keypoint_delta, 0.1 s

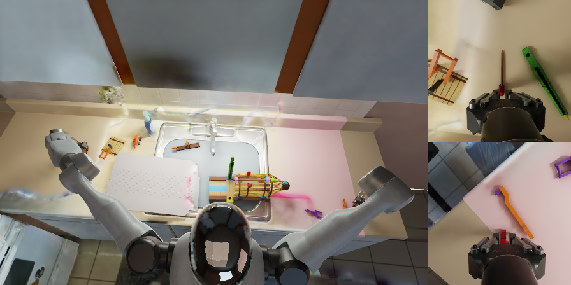R 707 1216 361, 9 99 9, -73 1 68, 21. L -706 1213 701, -8 91 41, -98 1 -21, 12. Camera 1228, 1 85 52, 100 -1 0

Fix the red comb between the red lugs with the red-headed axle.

R500500498485501514515501486 L500500500512500503488500497
